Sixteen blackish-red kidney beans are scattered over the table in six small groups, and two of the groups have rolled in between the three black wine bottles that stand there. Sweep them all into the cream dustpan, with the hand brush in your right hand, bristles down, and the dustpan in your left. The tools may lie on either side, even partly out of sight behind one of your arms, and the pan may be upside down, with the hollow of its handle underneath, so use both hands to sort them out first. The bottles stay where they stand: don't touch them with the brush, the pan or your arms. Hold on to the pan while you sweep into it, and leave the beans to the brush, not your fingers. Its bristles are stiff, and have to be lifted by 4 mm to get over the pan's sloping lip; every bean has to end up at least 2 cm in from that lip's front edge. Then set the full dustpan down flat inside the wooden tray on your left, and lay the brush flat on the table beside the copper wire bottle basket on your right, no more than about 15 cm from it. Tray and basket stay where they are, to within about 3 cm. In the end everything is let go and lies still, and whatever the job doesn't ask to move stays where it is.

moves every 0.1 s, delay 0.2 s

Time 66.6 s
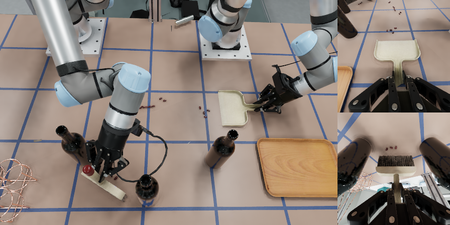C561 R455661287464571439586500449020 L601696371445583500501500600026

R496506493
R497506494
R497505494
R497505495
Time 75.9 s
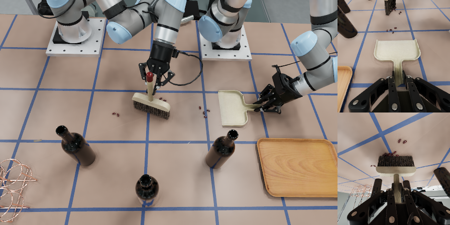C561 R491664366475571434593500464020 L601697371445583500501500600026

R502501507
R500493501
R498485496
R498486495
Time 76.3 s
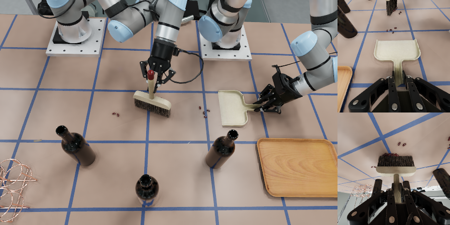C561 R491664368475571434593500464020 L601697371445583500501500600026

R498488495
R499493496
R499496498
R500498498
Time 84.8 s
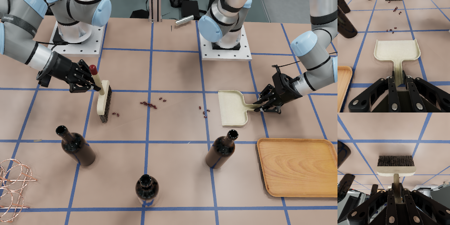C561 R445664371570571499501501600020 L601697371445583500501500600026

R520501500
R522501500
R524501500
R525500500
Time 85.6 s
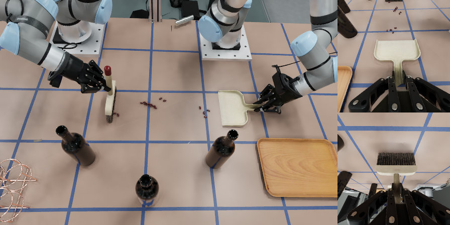C561 R455664371570571499501501600021 L601697371445583500501500600026

R525499499
R525499499
R525499499
R525499499
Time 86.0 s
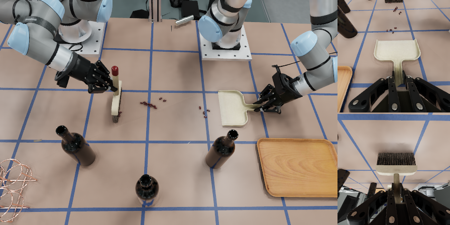C561 R461664371570571499501501600021 L601697371445583500501500600026

R525499499
R525499499
R525499498
R525499498
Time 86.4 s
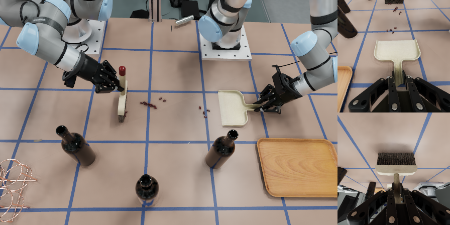C561 R466664371570571499501500600021 L601697371445583500501500600026

R525500498
R525500498
R525500498
R525499498
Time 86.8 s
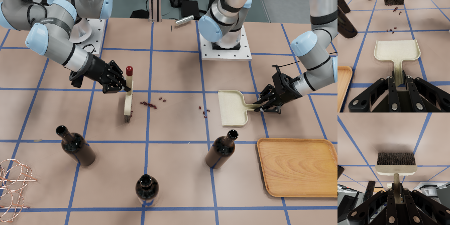C561 R472664371570571499501500600021 L601697371445583500501500600026

R525499498
R525499498
R524499498
R524499498
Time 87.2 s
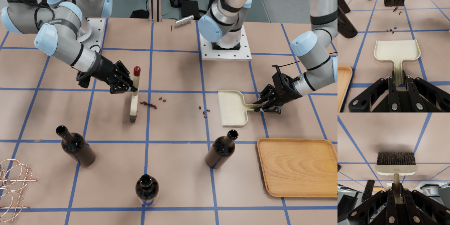C561 R478664371570571499501500600021 L601697371445583500501500600026

R524500499
R525500499
R525500499
R525499498
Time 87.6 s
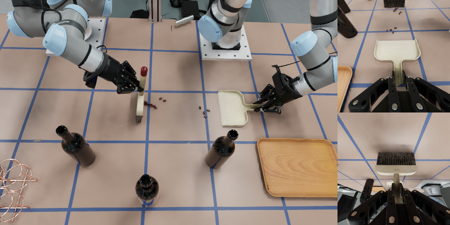C561 R484664371570571499501500600021 L601697371445583500501500600026

R525499498
R525499498
R525499498
R525499498
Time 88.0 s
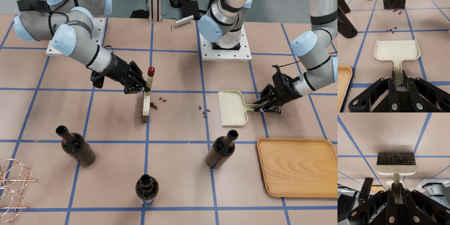C561 R490664371570571499501500600021 L601697371445583500501500600026

R525499498
R525500498
R524500498
R525500498
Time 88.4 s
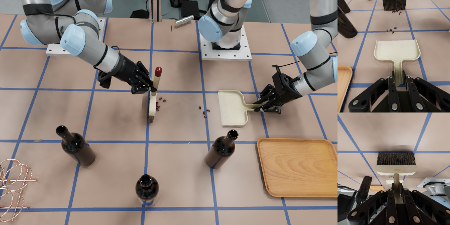C561 R496664371570571499501500600021 L601697371445583500501500600026

R525499498
R525499498
R525499498
R525499498
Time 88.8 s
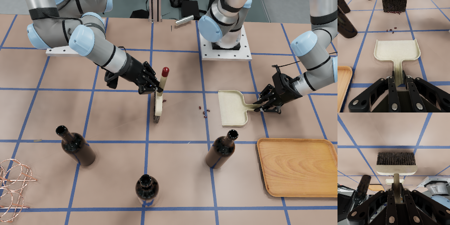C561 R502664371570571499501500600021 L601697371445583500501500600026

R525499499
R525499499
R525499499
R525500498
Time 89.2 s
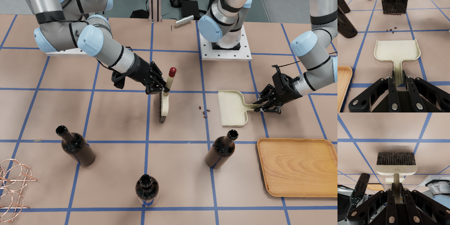C561 R508664371570571499501500600021 L601697371445583500501500600026

R525500498
R525500498
R525499498
R525499498
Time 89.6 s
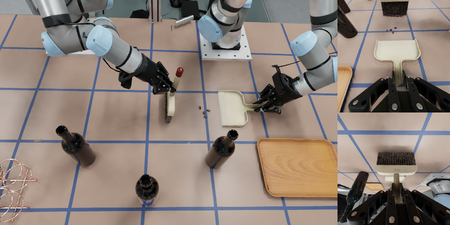C561 R514664371570571499501500600021 L601697371445583500501500600026

R525499498
R525499498
R525499498
R525499498
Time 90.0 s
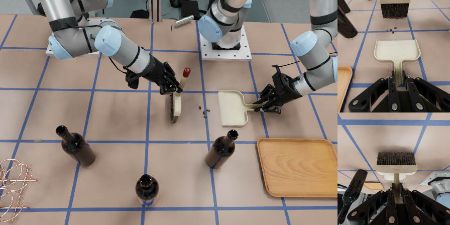C561 R520664371570571499501500600021 L601697371445583500501500600026

R525499498500500499490
R525499499
R525500499
R525500499
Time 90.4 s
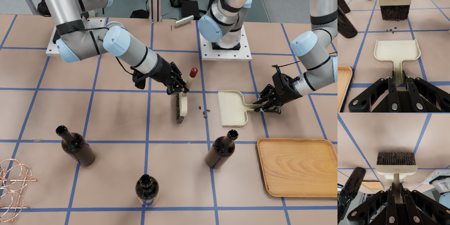C561 R526664371571571499501500600021 L601697371445583500501500600026

R525500498
R525499498
R525499498
R525499498
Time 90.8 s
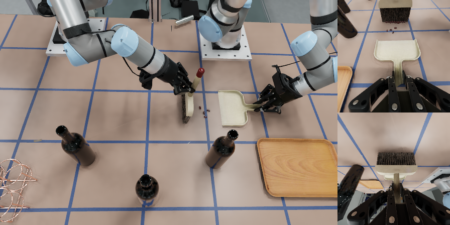C561 R531664371571570499501500600021 L601697371445583500501500600026

R525499498
R525499498
R525499498
R523499499
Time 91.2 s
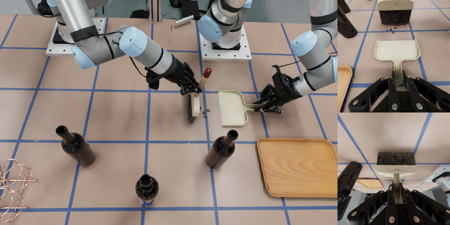C561 R538664371571570499501500600021 L601697371445583500501500600026

R522499499
R519500499
R518500499
R516500499
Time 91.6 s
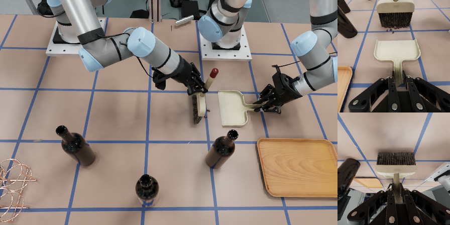C561 R543664371571570499501500600021 L601697371445583500501500600026

R515499499
R514499499
R512499499
R511499499
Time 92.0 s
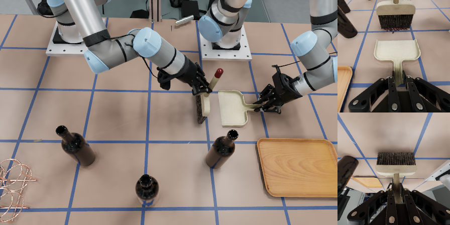C561 R547664371571570499501500600021 L601697371445583500501500600026

R510499499
R509499499
R508500499
R508500499
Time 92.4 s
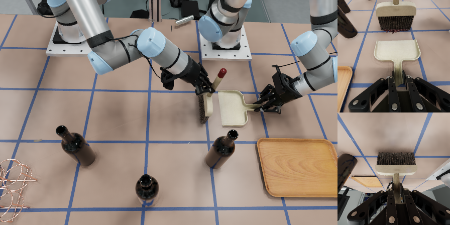C561 R549664371571570499501500600021 L601697371445583500501500600026

R507500499
R506499499
R506499499
R505499499
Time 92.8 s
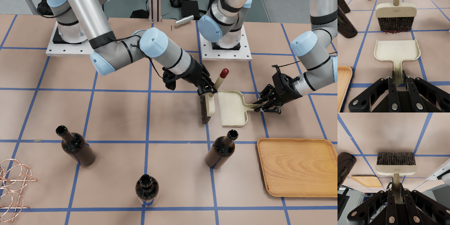C561 R551664371571570499501500600021 L601697371445583500501500600026

R505499499
R505500499
R505500499
R505500499
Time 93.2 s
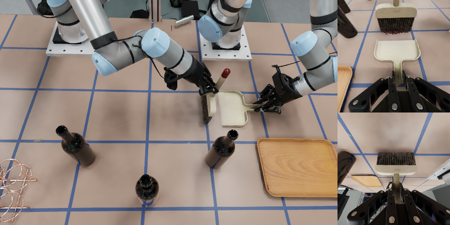C561 R552664371571570499501500600021 L601697371445583500501500600026

R505500499
R505499500
R505499500
R505499500
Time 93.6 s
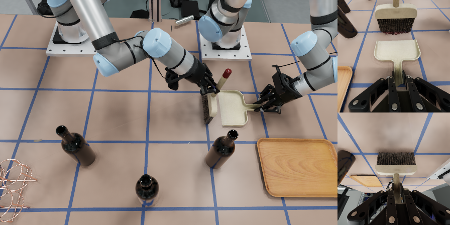C561 R553664370571570499501500600021 L601697371445583500501500600026

R503500499
R502500499
hold
hold
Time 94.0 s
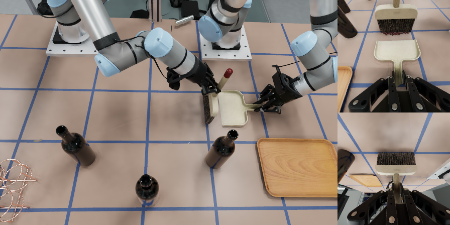C561 R554664371571570499501500600021 L601697371445583500501500600026

hold
R504500500500500494490
R506500500499500489490
R507500501499500487490
R507501501499500489490
R507501501500500492490
